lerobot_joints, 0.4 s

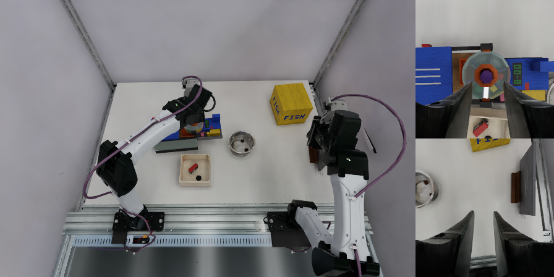R joints -8 48 64 -51 0 0, 238 -337 289, 82 -10 -56, -13 -99 0, 23. L joints -39 99 89 -42 -30 -34, 381 89 212, 73 5 -68, 9 -100 2, 38. Camera -177 15 966, 51 2 -86, 0 -100 -2
{"right_j1.pos": -7.8, "right_j2.pos": 48.1, "right_j3.pos": 64.3, "right_j4.pos": -51.0, "right_j5.pos": -0.5, "right_j6.pos": 0.0, "right_grip.pos": 27, "left_j1.pos": -39.2, "left_j2.pos": 99.4, "left_j3.pos": 88.9, "left_j4.pos": -41.9, "left_j5.pos": -30.3, "left_j6.pos": -33.8, "left_grip.pos": 45}

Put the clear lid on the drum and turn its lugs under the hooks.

{"right_j1.pos": -7.8, "right_j2.pos": 48.1, "right_j3.pos": 64.3, "right_j4.pos": -51.0, "right_j5.pos": -0.5, "right_j6.pos": 0.0, "right_grip.pos": 28, "left_j1.pos": -39.3, "left_j2.pos": 99.6, "left_j3.pos": 88.5, "left_j4.pos": -41.2, "left_j5.pos": -32.7, "left_j6.pos": -34.1, "left_grip.pos": 44}
